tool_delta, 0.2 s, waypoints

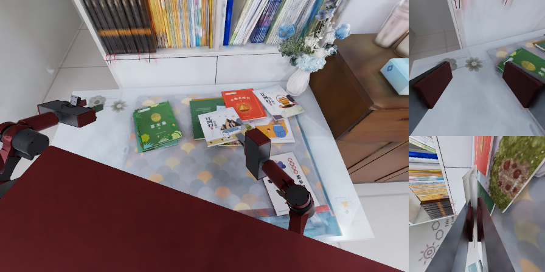R 132 609 382, -37 36 85, 15 93 -33, 4. L -443 582 514, 25 53 81, 96 0 -29, 69. Base. Head 19 57. Camera 725, 0 84 54, 100 0 0

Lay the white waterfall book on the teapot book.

R500500500500500500496 L500500500500500500501 B500500500 E500500
